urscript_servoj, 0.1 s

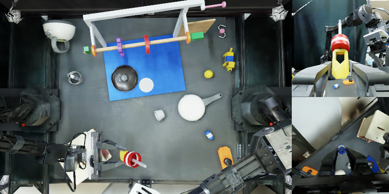R joints 30 23 -25 2 71 -23, -276 -2 204, -19 27 -94, 60 80 11, 23. L joints -38 7 54 144 87 -162, -146 69 244, 0 -94 34, -100 0 -1, 32. Camera 3 -10 870, 6 1 -100, 0 -100 -1
servoj([0.5195, 0.4007, -0.4331, 0.0270, 1.2451, -0.4092]) # right
rq_move(162) # right
servoj([-0.6627, 0.1223, 0.9387, 2.5166, 1.5179, -2.8269]) # left
rq_move(127) # left

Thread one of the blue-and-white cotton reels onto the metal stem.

servoj([0.5146, 0.2963, -0.4844, 0.0340, 1.3125, -0.5636]) # right
rq_move(215) # right
rq_move(174) # left
